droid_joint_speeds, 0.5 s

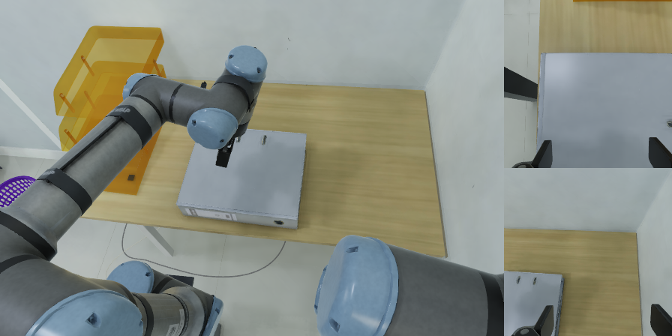R joints 77 -102 47 -61 -83 -13, 370 -224 708, 45 2 -89, 2 -100 -2, 88. L joints -107 -78 -113 -82 106 255, 348 143 237, 1 29 -96, 100 -4 0, 87. Camera -137 -51 979, 50 14 -85, 11 -99 -9

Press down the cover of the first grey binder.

[0.00, 0.00, 0.00, 0.00, 0.00, 0.00, 0.00, 0.10, 0.09, 0.04, -0.11, 0.00, 0.10, 0.00]
